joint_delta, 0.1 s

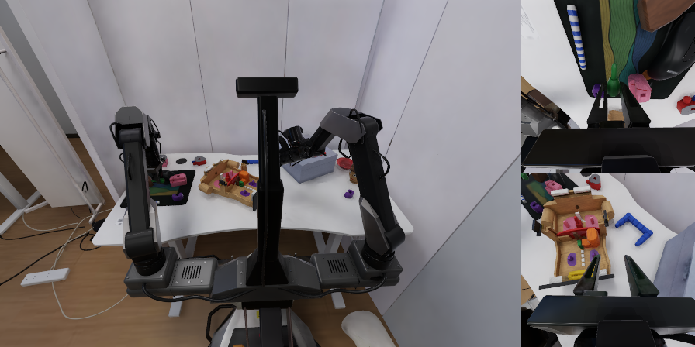R joints 32 119 -61 -26 12 -14, 410 -33 140, 51 62 -59, 76 -65 -2, 41. L joints 17 136 -110 63 -2 -73, 384 440 77, -9 -2 -100, 100 -1 -9, 19. Camera -367 25 673, 79 -2 -61, -3 -100 0

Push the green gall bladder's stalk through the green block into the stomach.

R458403610483481513499 L434503429571505584489
